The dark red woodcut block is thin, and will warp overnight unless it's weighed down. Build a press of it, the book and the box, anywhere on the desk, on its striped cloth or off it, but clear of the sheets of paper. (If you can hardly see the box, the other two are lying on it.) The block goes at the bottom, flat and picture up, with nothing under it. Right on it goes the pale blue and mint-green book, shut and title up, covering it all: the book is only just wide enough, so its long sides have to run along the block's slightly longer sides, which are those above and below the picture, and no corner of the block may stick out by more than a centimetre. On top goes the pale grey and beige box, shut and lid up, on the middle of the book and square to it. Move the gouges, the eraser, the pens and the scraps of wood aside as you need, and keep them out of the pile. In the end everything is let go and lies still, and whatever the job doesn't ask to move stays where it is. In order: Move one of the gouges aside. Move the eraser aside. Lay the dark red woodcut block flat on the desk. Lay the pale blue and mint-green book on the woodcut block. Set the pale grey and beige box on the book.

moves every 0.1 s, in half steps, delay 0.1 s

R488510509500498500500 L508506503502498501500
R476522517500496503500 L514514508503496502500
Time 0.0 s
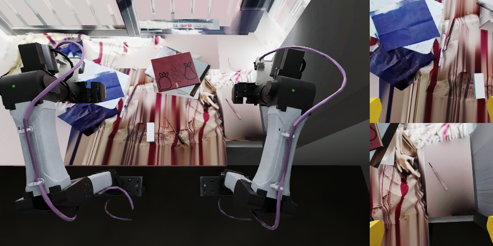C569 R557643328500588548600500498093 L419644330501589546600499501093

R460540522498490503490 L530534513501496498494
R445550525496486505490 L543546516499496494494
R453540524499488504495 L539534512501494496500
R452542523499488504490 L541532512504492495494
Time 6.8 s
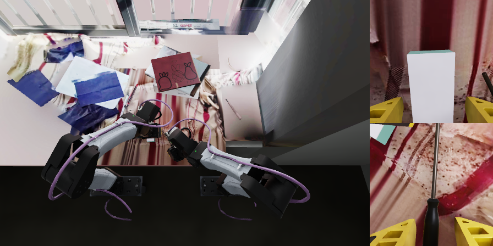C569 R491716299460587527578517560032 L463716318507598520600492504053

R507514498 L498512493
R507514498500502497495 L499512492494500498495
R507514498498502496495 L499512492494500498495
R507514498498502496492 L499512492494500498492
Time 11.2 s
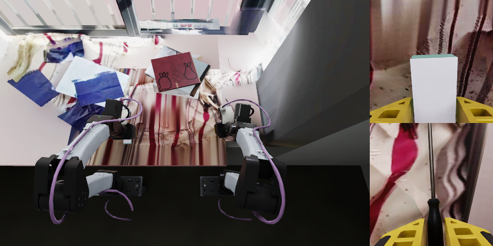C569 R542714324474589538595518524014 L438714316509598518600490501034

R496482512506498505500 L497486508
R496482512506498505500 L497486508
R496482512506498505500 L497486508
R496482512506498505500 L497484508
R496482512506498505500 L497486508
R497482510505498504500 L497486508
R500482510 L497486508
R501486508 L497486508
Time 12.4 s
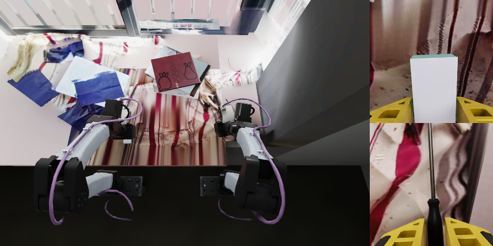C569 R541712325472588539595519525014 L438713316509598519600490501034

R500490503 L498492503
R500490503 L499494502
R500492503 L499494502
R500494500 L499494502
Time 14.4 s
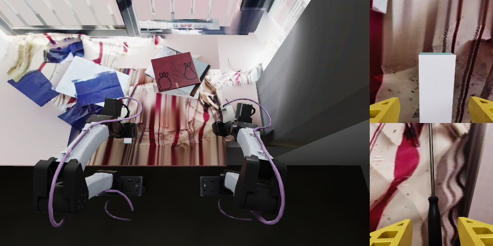C569 R542711326472587542595518527039 L437710318507597522600493502059

R489440530515478504500 L509460530514480508500
R487468543516472502500 L513488548518474509500
R489494537512476501500 L510508543514474508500
R490498545516472500500 L511506564523466506494
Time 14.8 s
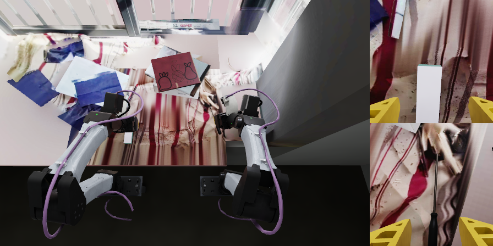C569 R542699332467581548591515539040 L439701323501595532600496507059

R490486558527466498500 L517500579535462504494
R489474575536462496500 L524504580540460504494
R490468581542460495500 L523512571542456502500
R488470580543458493505 L524510567544454496500
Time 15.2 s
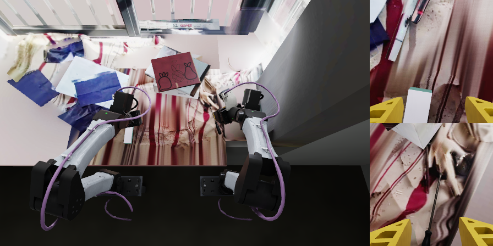C569 R541696339460577551585509552040 L443701331494590544598497518052

R490474578543458493505 L525506563545454492500
R489476575543458493500 L529498563547456489495
R490478571546460493500 L533492564550456485495
R490480568547460491500 L534492557549458480495
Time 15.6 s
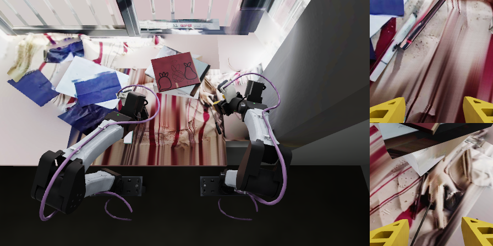C569 R540691351451566557571493570045 L449699341487578562593488535047

R489482565547462491500 L533492551548458477500
R489482565547462491500 L535492546548458474500
R491484564549462490500 L538492542549460473500
R493488561549464490500 L538492535549462470495
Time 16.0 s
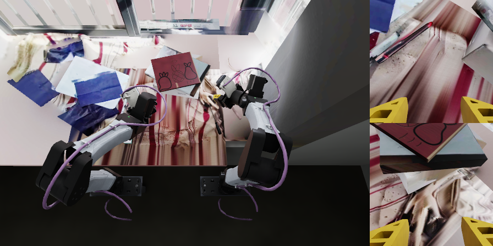C569 R539688359444557560559477577045 L455696347485566573586472543044

R493492558550464488500 L535492530549464467495
R494496553550466488505 L533492526548464464495
R493496551550466488505 L534494521547466463500
R495500549550466488500 L533496516546468460500
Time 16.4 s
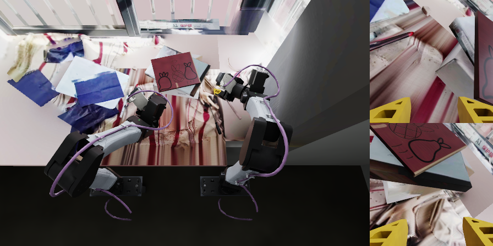C569 R538686366437547562544457578048 L463694351483552584574451546038

R494502546550466488500 L533496510545470459500
R495508542551468487500 L529498505545470456500
R494512536551468487500 L529498502543472455500
R496514535551470487500 L525502497541474454500
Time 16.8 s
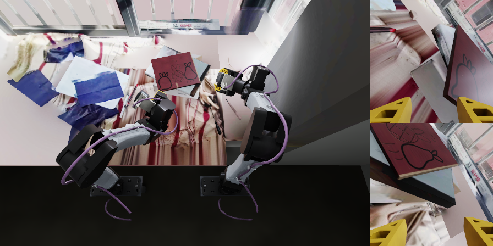C569 R538685373430537561529436572050 L470692354481538591559430541038

R497516533551470487500 L523504493540474452500
R497520530553472488500 L521506489538476451500
R497524526553472488500 L521508486538476448500
R497530523551472487500 L518510484538478448500
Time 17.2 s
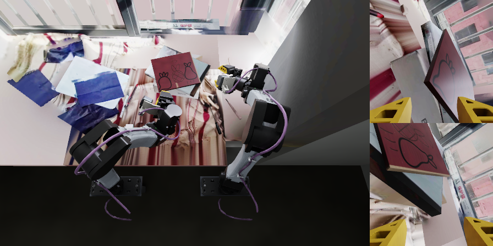C569 R538685378424527559515419557050 L476690353479525594539413532038

R498530522551472487500 L516512480536478447500
R499532517550474488500 L518508484536480447500
R497536513547476489500 L519502489535482446500
R498534506536482493500 L511504506527488455500
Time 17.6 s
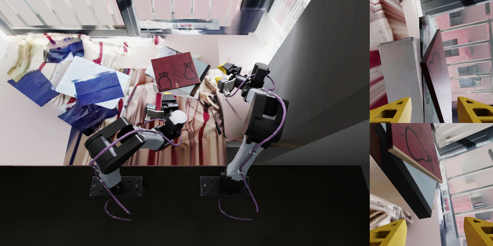C569 R538687382418518554503407536050 L480691352477515596515403519038

R498530503525486494500 L505506519521492466500
R496526502515490497500 L500510523514496475500
R496526502510494497500 L498516519508498483500
R497532500 L494520518504498488500
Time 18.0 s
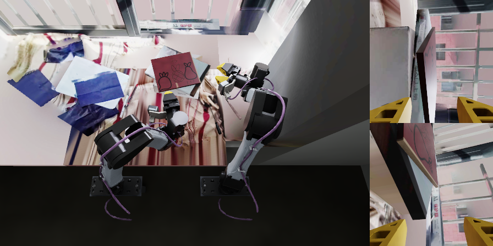C569 R538687382415513551498402522050 L482689354475510596500400510038

R498536499 L495524516503500492500
R495538496492498504500 L495528506500502497500
R491538495489500504500 L492528497499502502500
R488536493486502505500 L490526490498502503500
